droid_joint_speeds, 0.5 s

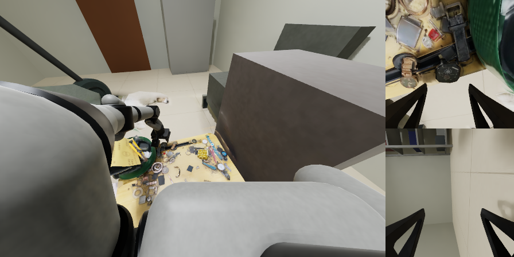R joints 34 37 17 -42 -88 -31 -86, -250 -452 -122, -99 -1 -11, 11 -1 -99, 89. L joints -58 23 -74 -40 -91 -56 -5, 518 257 48, 2 0 -100, 8 100 0, 64. Torso joints 188. Base. Camera 64 59 629, 70 -1 -71, 0 -100 1

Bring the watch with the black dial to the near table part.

[0.00, 0.00, 0.00, 0.00, 0.00, 0.00, 0.00, 0.01, 0.04, -0.04, 0.03, 0.06, -0.07, 0.00, 0.03, 0.28, 0.000, 0.000, 0.000, 0.000]
